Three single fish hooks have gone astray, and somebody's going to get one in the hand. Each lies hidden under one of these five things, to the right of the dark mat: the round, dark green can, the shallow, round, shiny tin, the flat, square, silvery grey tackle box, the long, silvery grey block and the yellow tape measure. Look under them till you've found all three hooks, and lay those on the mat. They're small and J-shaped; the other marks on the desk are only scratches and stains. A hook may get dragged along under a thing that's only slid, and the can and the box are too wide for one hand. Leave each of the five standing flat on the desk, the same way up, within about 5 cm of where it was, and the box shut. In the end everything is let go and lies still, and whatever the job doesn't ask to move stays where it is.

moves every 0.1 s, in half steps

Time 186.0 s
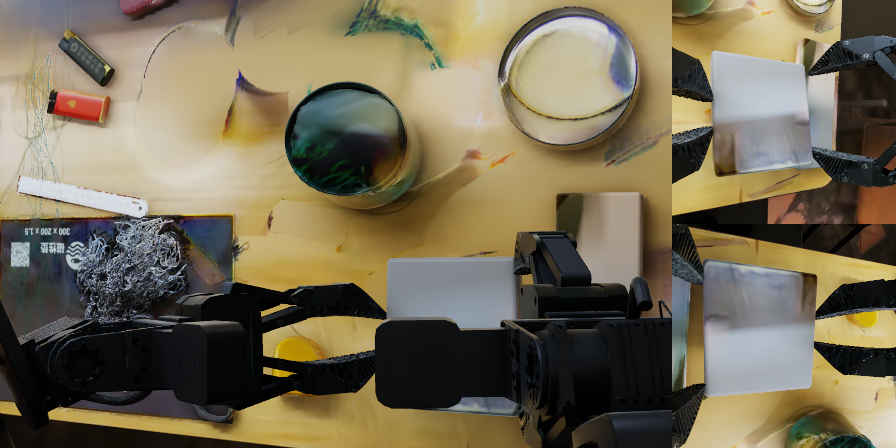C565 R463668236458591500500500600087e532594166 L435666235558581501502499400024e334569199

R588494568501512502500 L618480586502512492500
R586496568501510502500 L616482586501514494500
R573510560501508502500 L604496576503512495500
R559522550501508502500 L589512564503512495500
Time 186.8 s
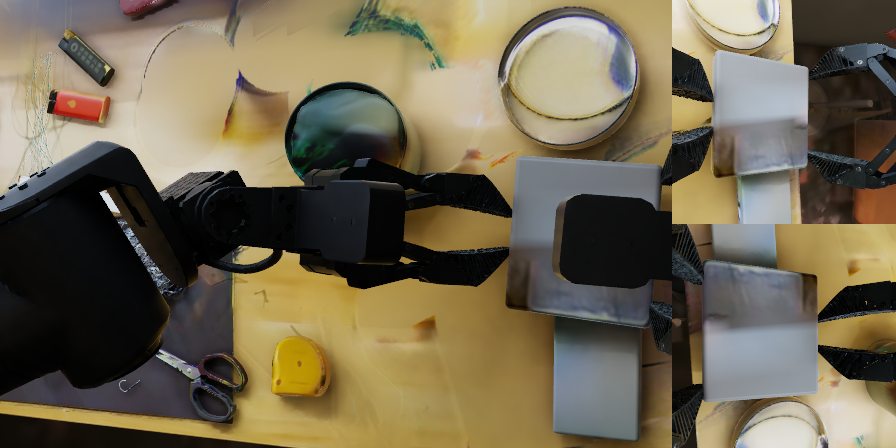C565 R485675251458591504510500600087e538592171 L457671254560580496492500400024e355582213

R482496497 L514492495
R482496497 L512492495
R482496497 L512492495
R482496497 L512492495
R482496497 L512492495
R482496497 L512492495
R475472494 L505470489
R468448488501496504500 L498446485500500498500
R435458465501490502500 L466454456500494498500
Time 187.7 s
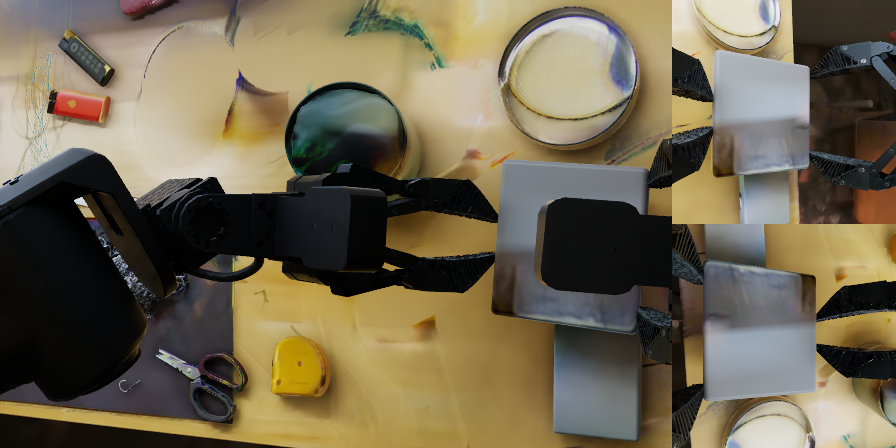C565 R482669250458591504509499600087e538592170 L455666252559580497494501400024e351580210

R408484441501486502500 L437474430501490496500
R384496421499484506500 L416494408497490497500
R385496419499484506500 L418494411497490497500
R387500424499484504500 L421498416499490496500e430452418
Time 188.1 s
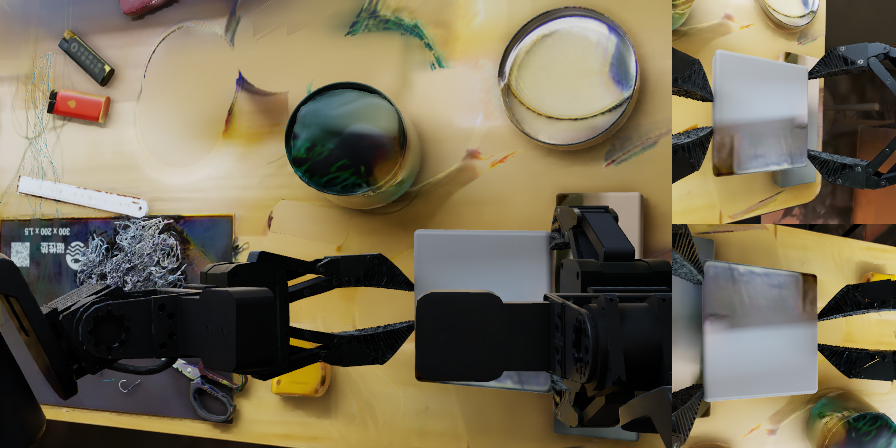C565 R464669238459591501500499600087e533594166 L437666237560580502502501400024e336573198

R391506427499486506500 L422502418499490496500e439448422
R423528447499490506500 L454528445499494498500
R456552470497494503500 L487550470
R479548486 L509544490
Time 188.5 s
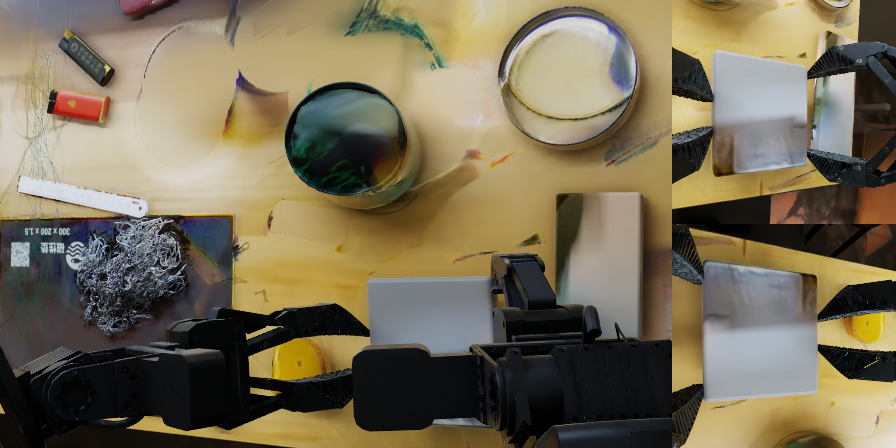C565 R454677230459591498496500600087e527596164 L427673229559580504506500400024e330569189

R482532491 L512532495
R485512496 L513510499
R483500494 L513498497
R483496494 L513494497
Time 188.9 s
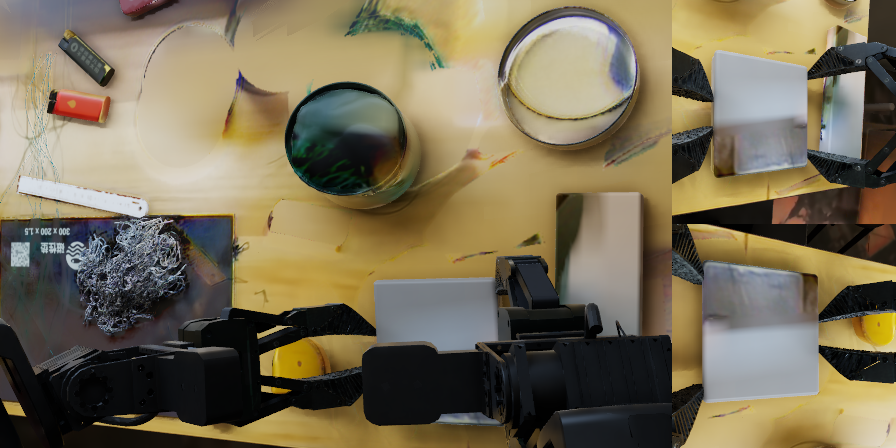C565 R454680230459591498495500600087e527596165 L427676229559580504506500400024e331570189

R483496494 L513494497
R483494494 L513494497
R483494496 L513494497
R483494496 L513494497
R483494494 L513494497
R501496496 L495496495
R517498496 L479500495
R512472511501500504500 L476476512
R501446527 L473452532
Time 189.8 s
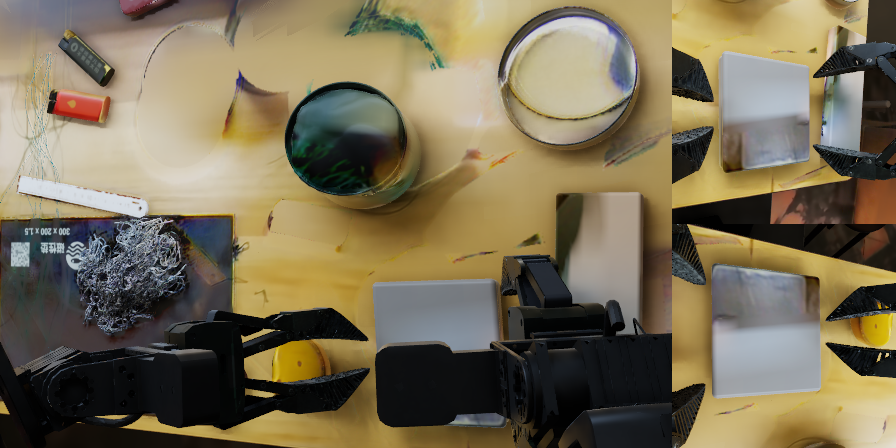C565 R456677230457590497495501600087e528596166 L424673228561579503506499400024e329567189

R479412557502502509495 L475422572502502499504
R469394579503502513500 L467410597503504497500
R459418611503506519478 L457436627505504497517
R450450630504508526480 L454468639505506497515
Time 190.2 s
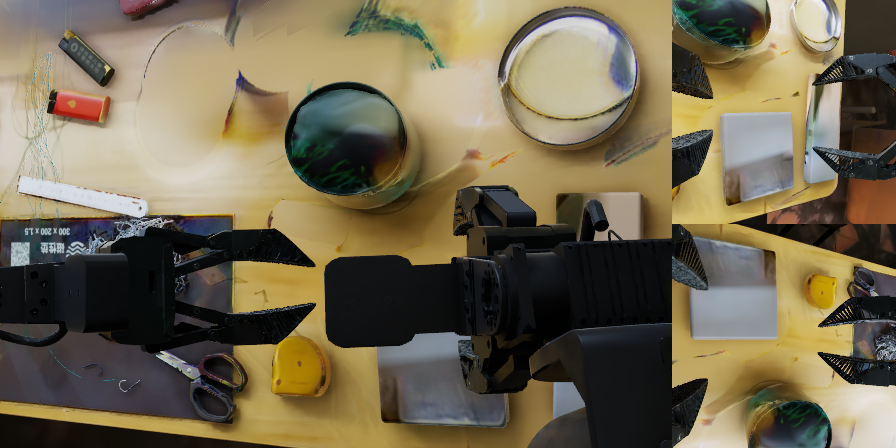C565 R449661246447585498497501600075e525597175 L418660246563578500501498400034e328563194

R453480635502508523473 L454492639505504497518e532536535
R455492633503508521482 L454498637505504497512e541544540
R461498612502506515488e478490595 L463504610503500497508
R470500593502504509494e488484588 L468506593
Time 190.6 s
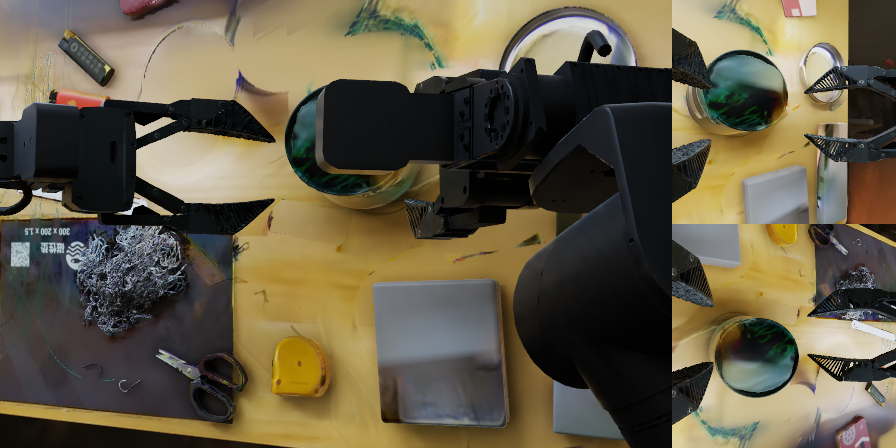C565 R440660268436577501502501600053e518598191 L410660269565576499498500400049e334569201

R487500552 L484502554
R495496521 L494498523
R496498501 L499496504
hold
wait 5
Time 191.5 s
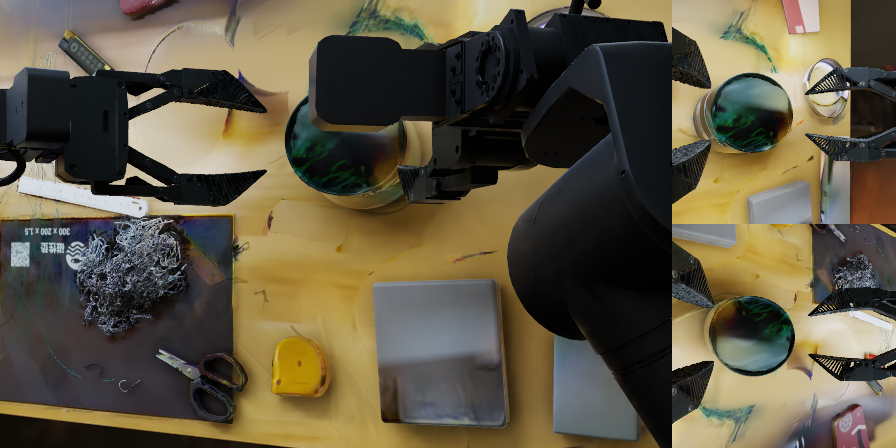C565 R439660273435576501502500600051e517596197 L409660274565576500499501400049e336570203

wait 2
R497512503 L501514502
R493524504 L505526505
R493530502 L506534501
R496530501e512492519 L505534497
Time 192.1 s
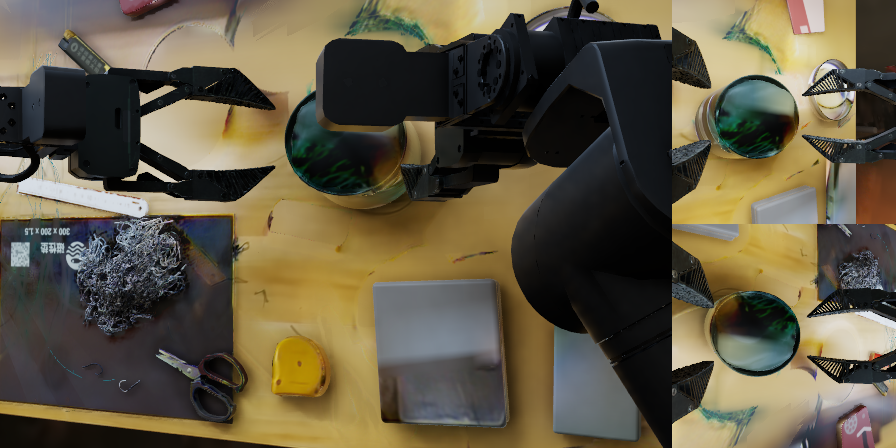C565 R438664274435576502502500600051e517596198 L409665275565576500499501400049e338572204

R500530500e515490520 L503534497
R510534501 L503534495
R506532500 L503534495
R502530499 L501534494
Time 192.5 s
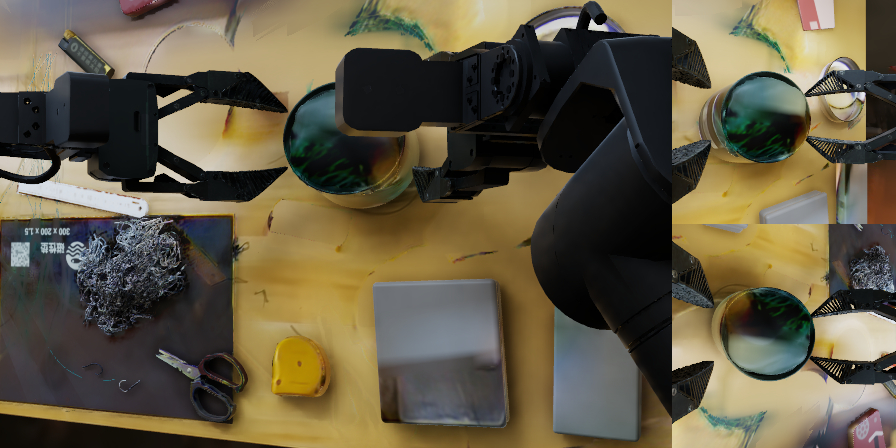C565 R439671274436576502502500600051e518595200 L409670275565576500499501400049e341575205

R488514499 L512522495
R477504500e499492518 L522510495
R475494502e503492521 L528500497
R485494502 L528494497
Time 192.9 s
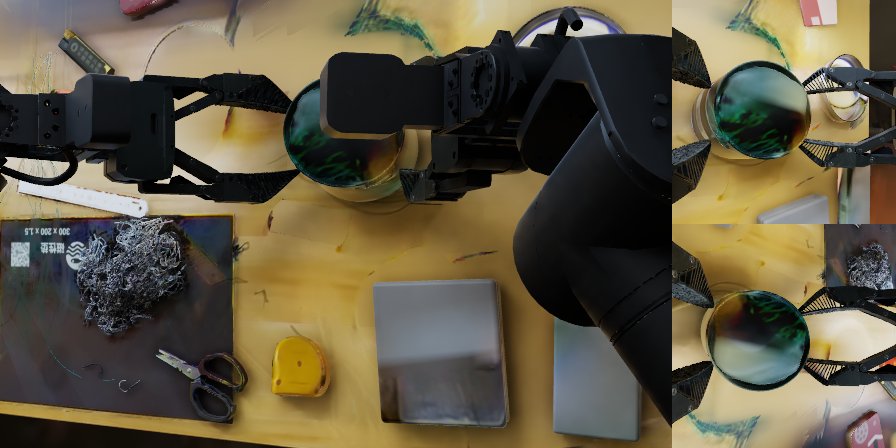C565 R435672274436577501502500600051e518594202 L411672275564577500500501400050e342576206

R489468501 L519470497
R490444499 L518446494
R497432481 L523434475e471484476
R506434460e548498475 L532436455e468482465
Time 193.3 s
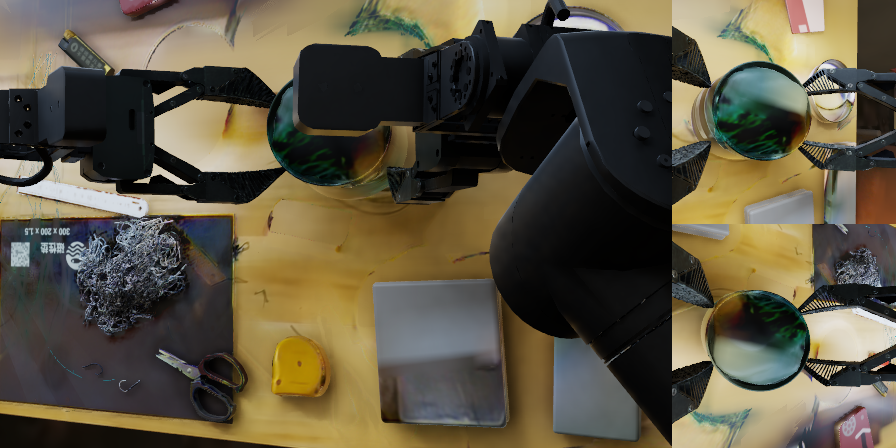C565 R436662272436577502503500600051e522594200 L412663273563578501500501400051e338573203

R520462421e561500446 L547462415499504496500
R533486397 L557486391497504495500
R538502378 L562498371495504495500
R538502376 L562498369497504495500
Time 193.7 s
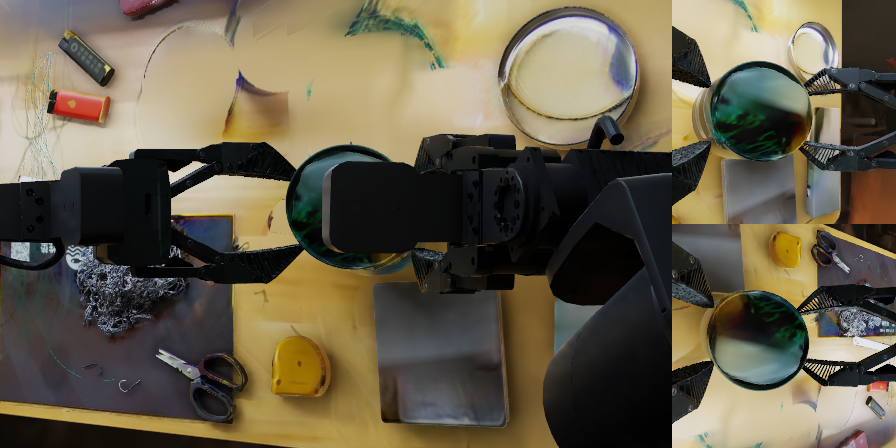C565 R443659254436577503503499600051e534593186 L419660255563578502500502400051e332569194

R536500377 L562496369497504495500
R538500376 L562496369497504495500e491502448
R532500393 L556496386497504495500e495506453
R524498407 L549494399495504495500
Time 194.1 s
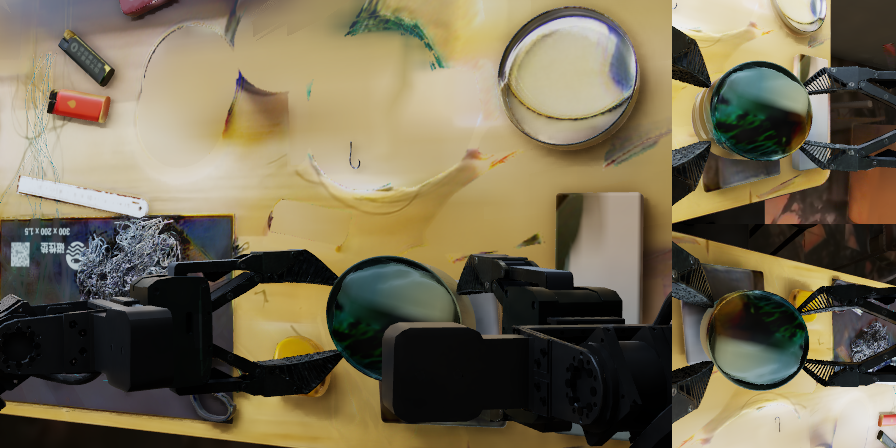C565 R451660233437577502503499600051e545589170 L427661235563578501500502400051e329568186

R510496447e513486456 L534492441495502495500
R498496475e499498479 L523494469497502495500
R491492494 L516494487
R490492498 L513494489
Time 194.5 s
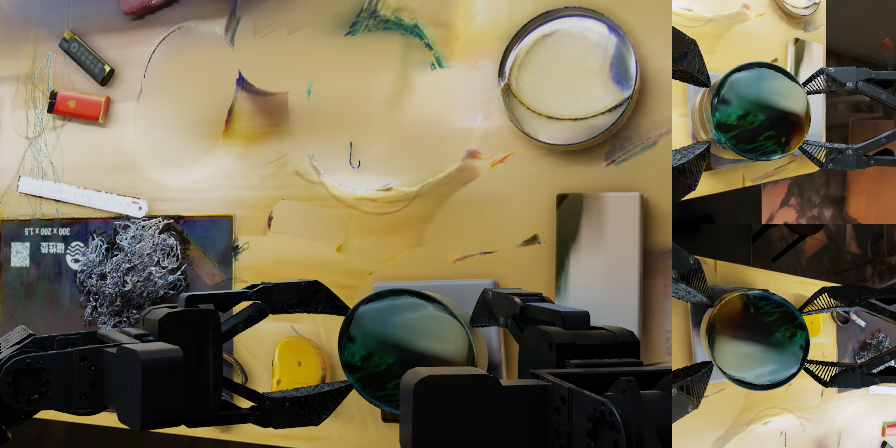C565 R453660229437577502502500600051e546587166 L429660231563577501499501400051e329568184

R488492497 L513494489
R490492498 L513494489
R491492496 L513494489
R491492496 L515494489
R490510498 L515510489
R490526498 L515526489
R491526496 L513528489
